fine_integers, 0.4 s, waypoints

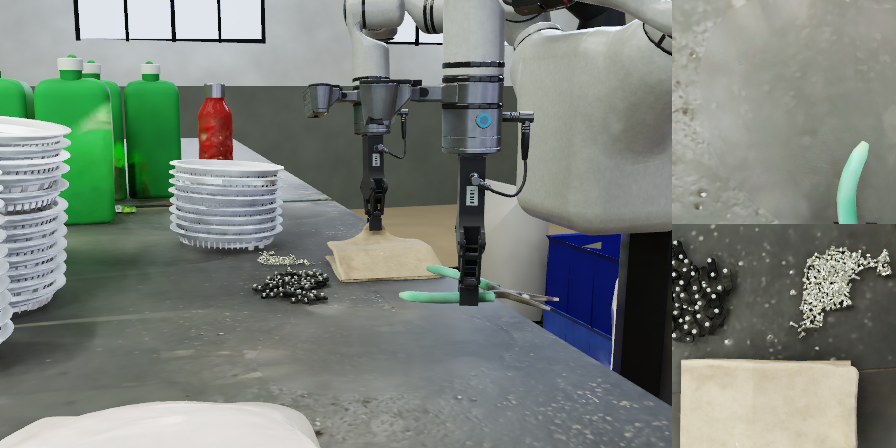R 277 -145 51, 1 13 -99, -6 -99 -13, 9. L 301 269 58, -1 0 -100, -34 -94 1, 16. Camera 590 927 253, -23 -96 -18, -97 23 0
27693,-14526,5119,-30067,945,-119,915,30053,26865,5797,30894,-5438,-76,1639

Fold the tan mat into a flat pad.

27650,-15321,2766,-30324,962,-123,0,30031,26873,5781,30895,-5435,-64,0
